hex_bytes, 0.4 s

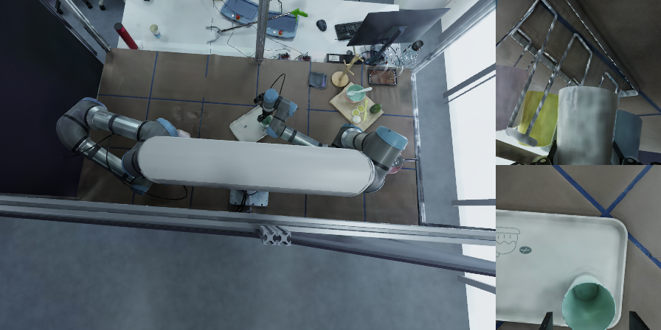R 135 1459 601, 0 100 -1, 77 1 64, 87. L -548 1434 389, -35 53 77, -78 29 -55, 61. Camera 1581, 1 98 18, 100 -1 0

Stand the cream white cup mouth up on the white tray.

80080080080080080000144F7955DC800800800C2A
